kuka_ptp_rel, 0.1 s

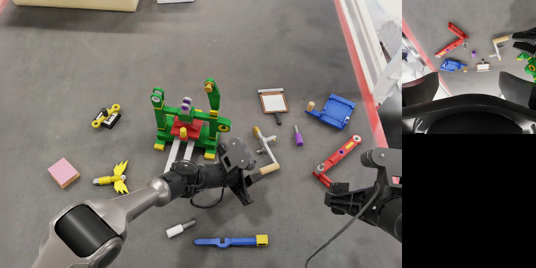R joints -2 60 -52 0 48 0, 278 -313 230, 61 -1 -79, 4 100 2, 85. L joints -40 137 -92 76 -24 -58, 414 -156 46, 36 -79 -50, 92 38 7, 37. Camera 22 -23 795, 56 0 -83, 1 -100 0

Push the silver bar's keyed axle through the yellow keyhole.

R: GRIP(85.8)
L: PTP_REL {A1 -0.22, A2 1.17, A3 -1.65, A4 0.94, A5 0.37, A6 -1.36}
L: GRIP(36.5)
